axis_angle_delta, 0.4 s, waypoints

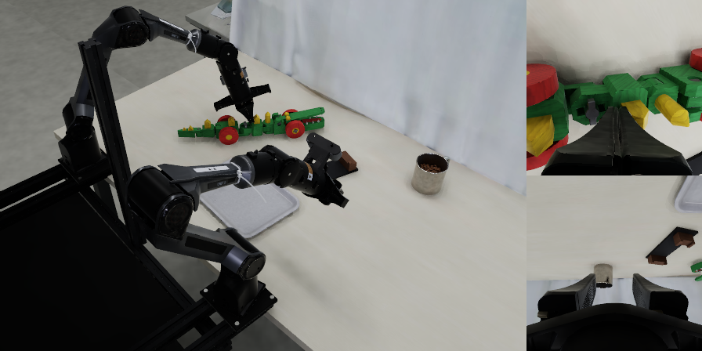R 255 -313 179, 70 -4 -71, 6 100 0, 43. L 417 105 66, 20 -25 -95, 75 -58 31, 0. Camera -424 -796 967, 52 52 -68, 71 -70 0

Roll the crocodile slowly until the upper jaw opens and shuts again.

right position: 0.0 0.0 0.0; gripper: 4.4
left position: 1.0 -1.0 -0.3; rotation: 0.34 0.92 -0.20 0.6
